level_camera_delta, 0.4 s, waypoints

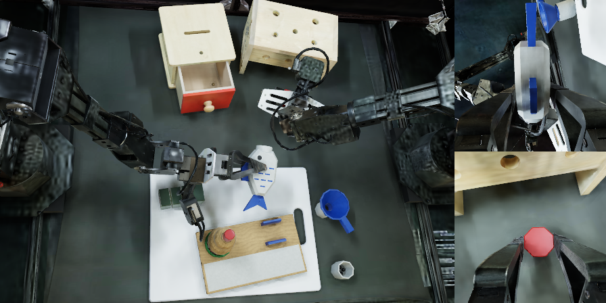R 285 824 437, 14 71 69, 97 3 -23, 31. L 185 725 225, 99 13 -5, -11 96 26, 33. Camera 863, 16 93 33, 99 -17 0

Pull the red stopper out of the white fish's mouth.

R503503501500500498492 L500500500500500500488
